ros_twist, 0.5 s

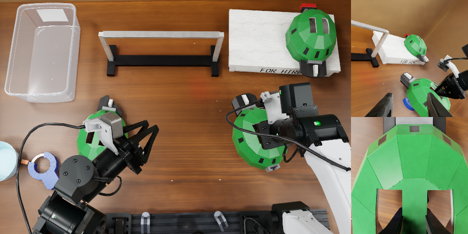R 234 -217 128, 25 9 -97, 25 -97 -2, 18. L 208 86 271, 71 -69 -14, -51 -64 58, 33. Camera 30 32 894, 31 -1 -95, -2 -100 0

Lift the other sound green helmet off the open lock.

right_twist: {linear: {x: 0.019, y: 0.105, z: 0.167}, angular: {x: 0.90, y: 0.26, z: -0.28}}
right_gripper: {position: 0.000}
left_twist: {linear: {x: 0.000, y: -0.005, z: 0.003}, angular: {x: -0.06, y: 0.01, z: 0.01}}
left_gripper: {position: 0.033}
